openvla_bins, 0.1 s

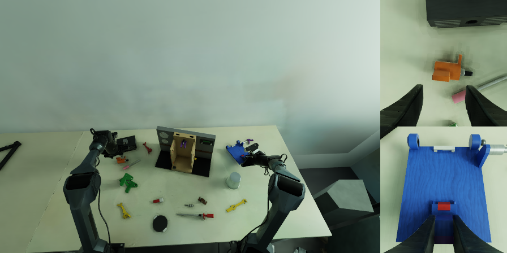R 335 190 1009, -31 9 95, 88 -36 32, 18. L -423 168 968, -7 55 83, 98 -13 17, 48. Camera 936, 1 -66 -75

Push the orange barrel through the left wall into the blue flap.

128 128 128 128 128 128 0 129 128 128 126 134 141 123
